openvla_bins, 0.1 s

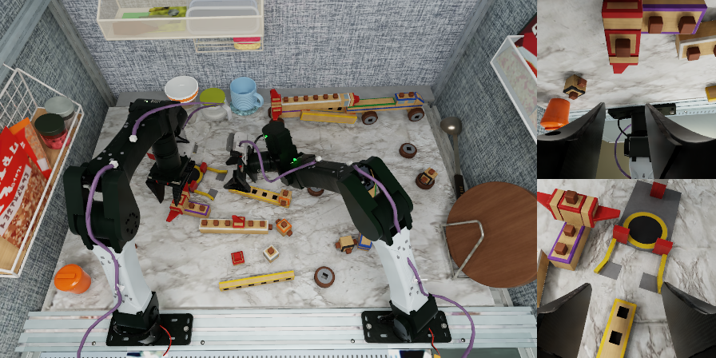R -115 -16 929, -95 11 28, 3 -89 45, 73. L -256 50 851, -3 67 74, 97 19 -13, 40. Camera 859, -2 -54 -84

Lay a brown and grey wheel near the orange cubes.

132 120 133 125 135 132 221 128 126 122 139 129 125 120
